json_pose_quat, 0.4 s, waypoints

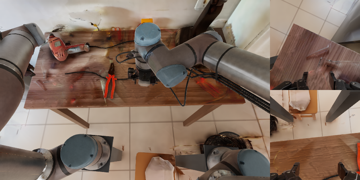R 320 89 166, 0 -1 -100, 1 100 -1, 78. L 351 666 149, -1 0 -100, 86 51 -1, 45. Camera -7 92 814, 40 5 -91, 9 -100 -2
{"right": {"position": [0.320, 0.089, 0.166], "rotation": [0.001, -0.006, -1.000, 0.003], "gripper": 0.078}, "left": {"position": [0.351, 0.666, 0.149], "rotation": [0.002, -0.494, -0.869, 0.002], "gripper": 0.045}}

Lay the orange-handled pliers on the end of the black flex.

{"right": {"position": [0.319, 0.082, 0.170], "rotation": [0.000, -0.007, -1.000, 0.003]}}
